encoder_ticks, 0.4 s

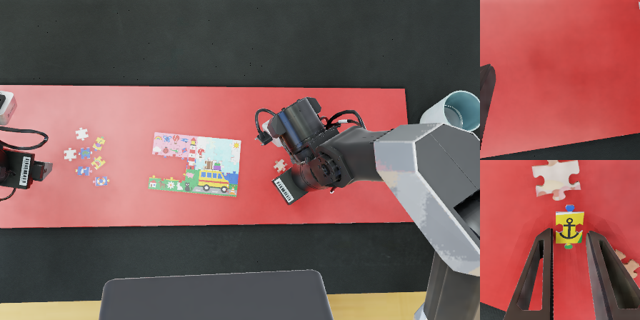R joints 30 116 -53 13 -7 -4, 277 -176 21, 7 3 -100, 54 -84 1, 22. L joints -10 101 -44 7 1 2, 308 272 82, 27 -6 -96, -21 -98 1, 95. Camera 150 -3 852, 19 -9 -98, -4 -100 8
2391,3370,1444,2200,1970,2007,22,1930,3195,1547,2125,2059,2069,95

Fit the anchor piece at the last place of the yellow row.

2390,3377,1450,2188,1971,2005,17,1930,3195,1547,2125,2059,2069,95
